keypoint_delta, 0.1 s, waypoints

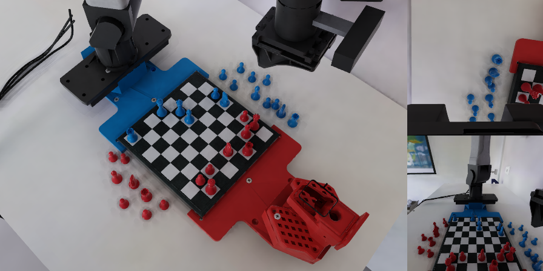R 103 484 388, 12 99 -4, -57 3 -82, 21. Camera 560, 0 89 45, 100 0 0

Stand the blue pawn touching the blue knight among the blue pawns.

R458501498541489462527489461
